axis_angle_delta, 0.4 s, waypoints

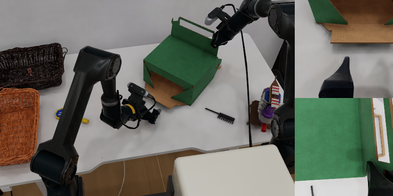R 477 -275 179, 32 30 -90, 69 -73 1, 2. L 339 8 29, 56 -60 -57, -73 -68 1, 79. Camera -399 157 989, 63 -12 -77, -19 -98 0

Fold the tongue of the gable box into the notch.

right position: -0.3 0.3 -0.5; rotation: -0.13 0.58 0.80 1.9; gripper: 0.0
left position: 2.9 -3.1 1.3; rotation: -0.65 -0.76 0.06 1.8; gripper: 8.0
